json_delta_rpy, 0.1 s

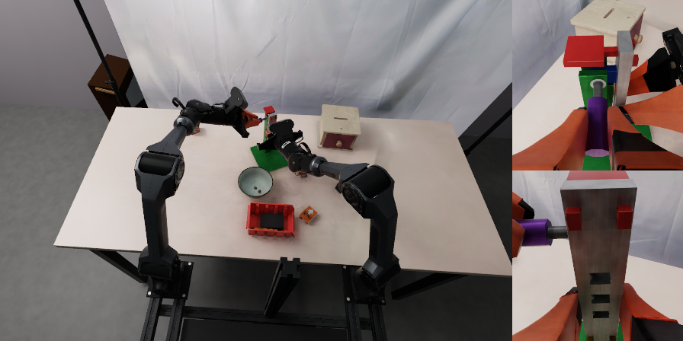R 484 -9 164, 86 36 -37, 39 -92 1, 28. L 487 55 215, 34 -81 -48, -92 -39 0, 16. Camera -193 48 943, 54 0 -84, 2 -100 2

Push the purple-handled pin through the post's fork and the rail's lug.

{"right": {"grip": 0.00}, "left": {"position": {"x": 0.7, "y": -1.6, "z": 0.1}, "grip": 0.00}}
